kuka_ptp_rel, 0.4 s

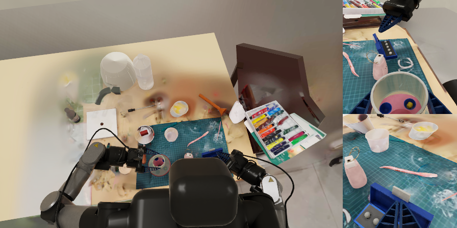R joints 28 -28 -10 -120 89 -52 16, 285 -195 79, 61 65 -45, 73 -69 0, 2. L joints -12 58 -30 -96 -45 -67 13, 249 101 124, -8 -96 -25, -100 7 4, 59. Camera 19 37 1217, 39 -1 -92, -3 -100 -1

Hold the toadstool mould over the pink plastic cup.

R: GRIP(1.5)
L: PTP_REL {A1 -4.49, A2 -1.30, A3 -1.23, A4 10.38, A5 8.20, A6 -4.08, A7 -15.83}
L: GRIP(17.4)
